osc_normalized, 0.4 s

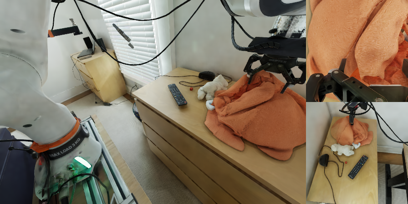R 620 -322 145, 0 0 -100, -2 100 0, 88. Camera 120 -399 427, 40 68 -61, 79 -60 -15

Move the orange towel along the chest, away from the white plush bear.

[0.004, 0.000, -0.075, 0.000, 0.000, 0.000, -0.99]
